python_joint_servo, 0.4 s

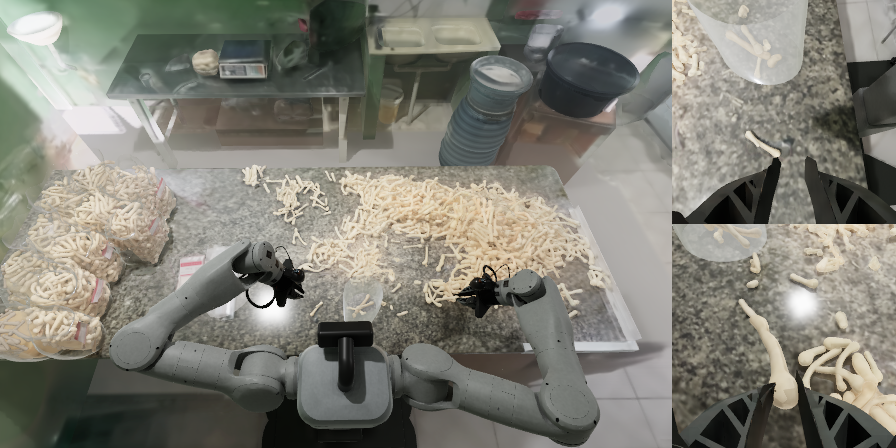R joints -44 30 30 -107 52 2 70, 268 -390 189, 22 51 -83, 92 -40 0, 17. L joints -64 -19 47 -129 -57 40 -67, 263 125 254, -4 -42 -91, -100 8 0, 20. Camera -129 20 1285, 53 -1 -85, -1 -100 0
right.servo_j([-0.771, 0.519, 0.527, -1.865, 0.915, 0.034, 1.221])
right.gripper.move(0.017)
left.servo_j([-1.109, -0.337, 0.824, -2.250, -0.987, 0.702, -1.172])
left.gripper.move(0.020)

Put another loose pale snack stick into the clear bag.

right.servo_j([-1.053, 0.314, 1.236, -2.108, 0.726, 0.483, 1.394])
right.gripper.move(0.015)
